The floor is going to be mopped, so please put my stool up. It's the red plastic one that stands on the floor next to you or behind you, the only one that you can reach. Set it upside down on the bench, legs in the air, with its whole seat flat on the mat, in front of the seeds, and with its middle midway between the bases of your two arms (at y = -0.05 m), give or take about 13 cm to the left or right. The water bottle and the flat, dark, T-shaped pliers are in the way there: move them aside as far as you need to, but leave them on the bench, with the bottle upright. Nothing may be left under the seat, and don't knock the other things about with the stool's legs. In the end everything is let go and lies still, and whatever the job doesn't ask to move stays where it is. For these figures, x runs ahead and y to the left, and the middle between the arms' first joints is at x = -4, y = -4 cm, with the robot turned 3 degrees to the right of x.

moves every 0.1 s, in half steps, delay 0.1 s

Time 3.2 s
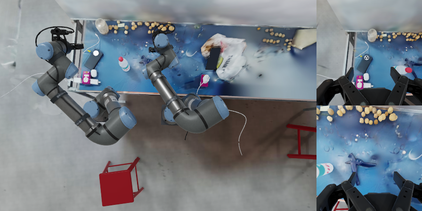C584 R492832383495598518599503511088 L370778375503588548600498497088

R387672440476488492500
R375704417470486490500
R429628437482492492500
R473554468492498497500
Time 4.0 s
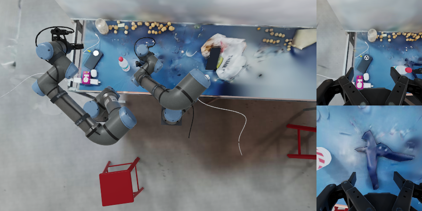C584 R470867370500600500598500519088 L370778375503588548600498497088

R498510501500498500494
R498520501500498500494
R498530501500498500488
R498530501500500500493
R498530501500500500488
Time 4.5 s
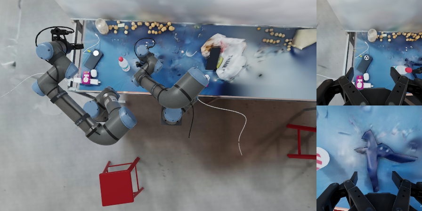C584 R470871370500600500598500519079 L370778375503588548600498497088

R498528501500500500493
R498528501500500500489
R496528501500498500494
R496528501500498500488
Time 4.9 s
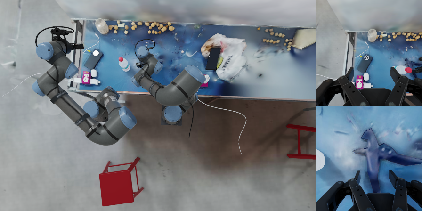C584 R469876371500600500598500519067 L370778375503588548600498497088

R498526501500498500493
R500518500500500500494
R500514500
R500512500
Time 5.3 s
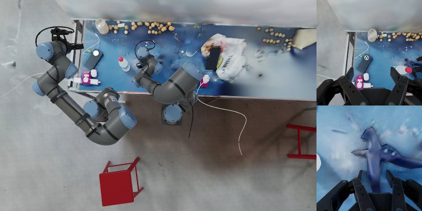C584 R469879371500600500598500520058 L370778375503588548600498497088

R500508500499500498460
R500504500499500498460
R500500500500500500460
R498502501500500500460
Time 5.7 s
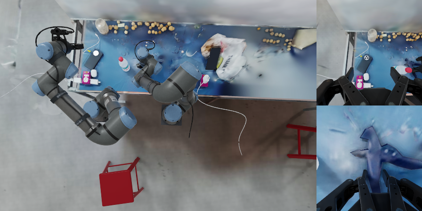C584 R469881371500600500598500520040 L370778375503588548600498497088

R500502500498500501462
R500502500498500501462
R499502498500500500462
hold
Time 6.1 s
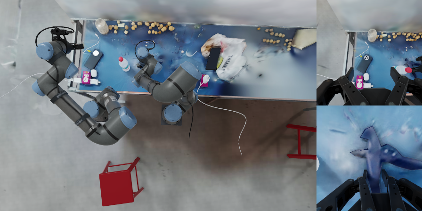C584 R469881371500600500598500520039 L370778375503588548600498497088

hold
hold
hold
R501490497
R501480497
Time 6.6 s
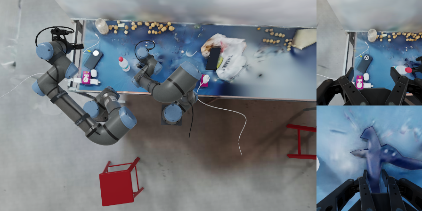C584 R469881371500600500598500520039 L370778375503588548600498497088

R500470500
R497468503
R497478503
R498476501
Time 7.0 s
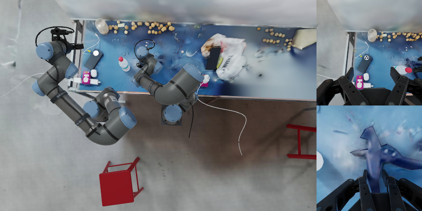C584 R469876371501600500598499520039 L370778375503588548600498497088

R498474501
R498476501
R498488501
hold
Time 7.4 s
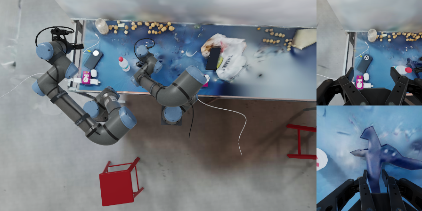C584 R469873371501600500598499520039 L370778375503588548600498497088

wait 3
R515500507
R565502520
R633504535
R693504536
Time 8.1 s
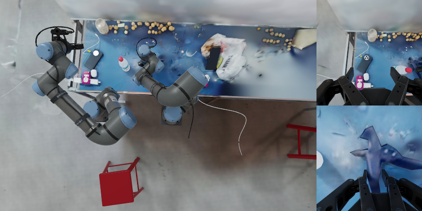C584 R476873373500600500598500520039 L370778375503588548600498497088

R724506522
R733506500
R713506481
R670504470
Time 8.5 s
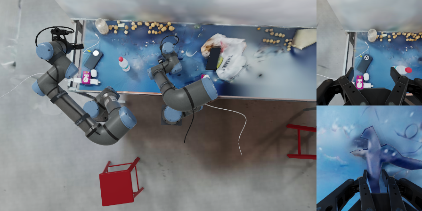C584 R515874376500600500598500520039 L370778375503588548600498497088

R610504473
R550502485
R514500497
hold
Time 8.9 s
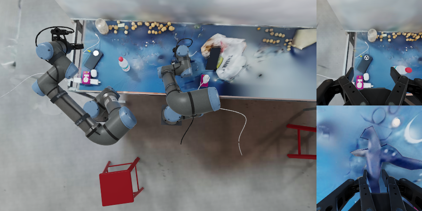C584 R534874372500600500598500520039 L370778375503588548600498497088

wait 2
R500510500
R500520500
R500524500
R500520500
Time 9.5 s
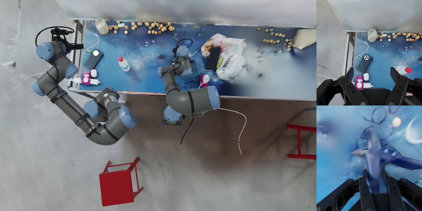C584 R534876372500600500598500520039 L370778375503588548600498497088

R500518500
R500518500
R500516500
R500514500
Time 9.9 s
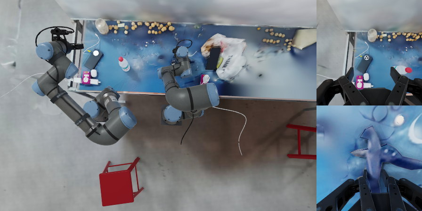C584 R534879372500600500598500520038 L370778375503588548600498497088

R501510497498500501521
R501506497498500501521
R502502499500500500521
R500502500500500500517
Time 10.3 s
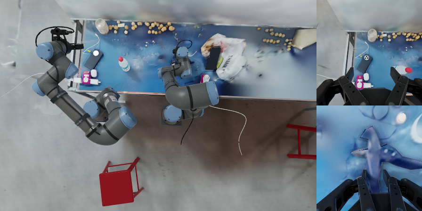C584 R534880372500600500598500520050 L370778375503588548600498497088

R500502500
hold
hold
hold
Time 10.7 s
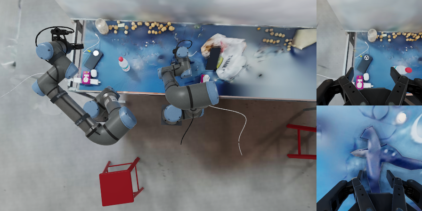C584 R534881372500600500598500520060 L370778375503588548600498497088

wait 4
R500488500500500500514
R500476500500500500514
R500478500500500500514
R500476500500500500515
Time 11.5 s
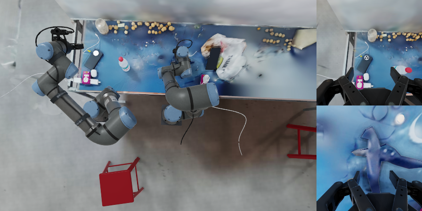C584 R534878372500600500598500520073 L370778375503588548600498497088

R500474500500500500514
R499476503502500499514
R501490502
R500500500
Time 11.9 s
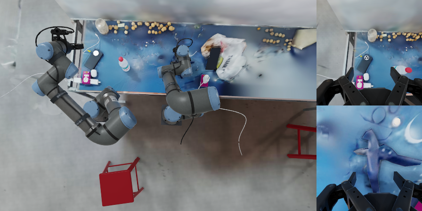C584 R534875372500600500598500520088 L370778375503588548600498497088

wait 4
R507494506500502500500
R529474519501506502500
R564446538503514503500
R602416549506522504500
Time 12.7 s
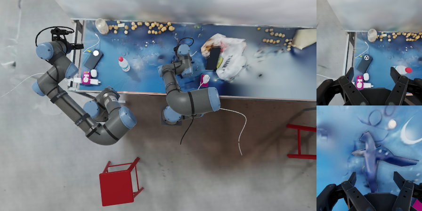C584 R537872374500600500598500518088 L370778375503588548600498497088

R638388553508528503500
R671362540510532503500
R701338518511536500500
R723318484513540499500
